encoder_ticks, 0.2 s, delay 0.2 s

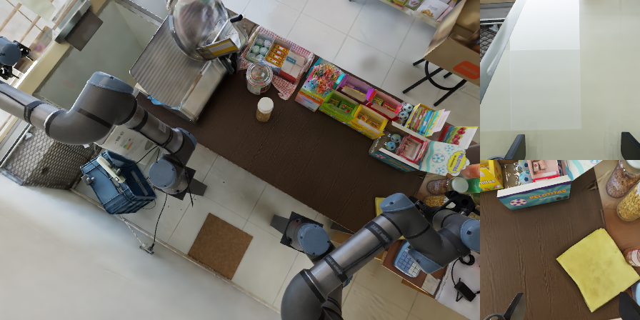R joints -120 -62 -115 -78 94 -13, 251 -619 333, 25 -8 -96, -29 -96 0, 87. L joints -3 -112 -69 -82 89 5, 174 1016 306, 2 14 -99, 99 -15 0, 88. Camera 12 -10 1330, 15 6 -99, 39 -92 0
678,1339,745,1155,3113,1899,87,2010,774,1268,1119,3065,2107,88

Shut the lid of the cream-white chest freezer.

678,1339,745,1155,3113,1899,88,2011,789,1234,1140,3064,2108,88
